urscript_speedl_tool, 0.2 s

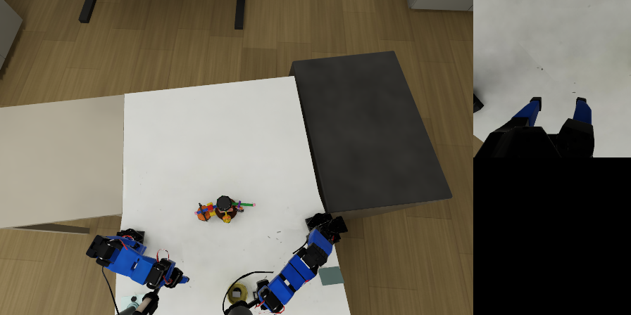R 69 831 -134, -3 100 -2, -29 1 96, 22. L -186 801 -75, 3 100 -2, 86 -4 -51, 45. Camera 894, -1 94 33, 100 1 0

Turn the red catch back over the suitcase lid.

speedl(in_tool([-0.001, 0.031, 0.000, -0.03, -0.07, -0.20]), a=5) # right
rq_move(204) # right
speedl(in_tool([0.000, 0.000, 0.000, 0.00, 0.00, 0.00]), a=5) # left
rq_move(153) # left
